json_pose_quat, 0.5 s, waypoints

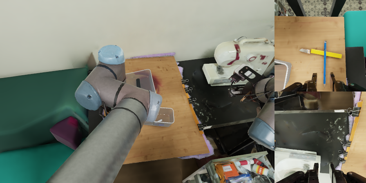R 516 -453 227, 57 -11 -81, 5 99 -10, 25. L 544 17 132, -9 1 -100, 4 100 0, 28. Camera 189 5 785, 57 -10 -82, -17 -99 1
{"right": {"position": [0.516, -0.453, 0.227], "rotation": [0.300, 0.010, 0.952, -0.057], "gripper": 0.025}, "left": {"position": [0.544, 0.017, 0.132], "rotation": [0.045, -0.020, -0.999, -0.003], "gripper": 0.028}}

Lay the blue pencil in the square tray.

{"left": {"position": [0.529, 0.027, 0.114], "rotation": [0.040, -0.020, -0.999, -0.003]}}
